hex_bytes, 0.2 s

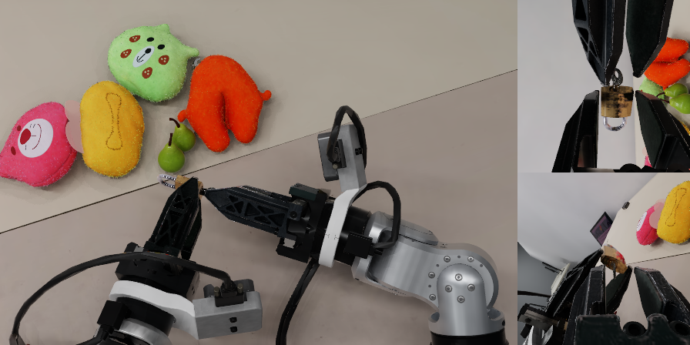R -34 561 276, -95 2 33, 20 83 52, 22. L -58 559 274, 31 2 95, 0 100 -2, 24. Camera 682, 0 88 47, 100 0 0

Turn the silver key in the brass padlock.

7F980475A7F380F7FBA92800800800800800800FFF
